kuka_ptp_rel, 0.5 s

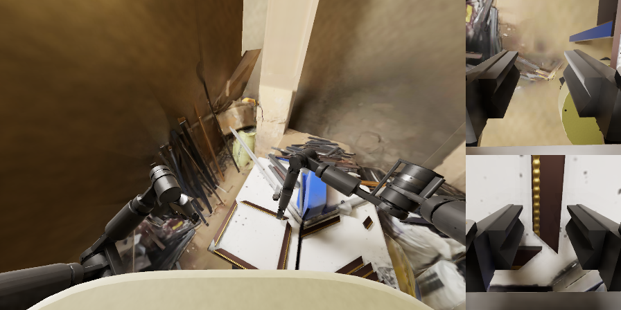R joints -24 78 24 -49 60 88 -31, 562 -252 130, -1 0 -100, 90 -44 0, 36. L joints -117 -98 138 -102 -12 116 -29, 498 191 186, 16 -7 -99, -43 -90 -1, 37. Torso joints 185. Base. Camera 113 -1 840, 80 -1 -60, -1 -100 1

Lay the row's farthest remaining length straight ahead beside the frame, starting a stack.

R: PTP_REL {A1 1.19, A2 -1.00, A3 -2.28, A4 -2.68, A5 1.90, A6 -0.55, A7 -0.09}
R: GRIP(38.2)
L: GRIP(38.5)
SET_base({forward 0.0, left 0.0, turn_left 0.04})
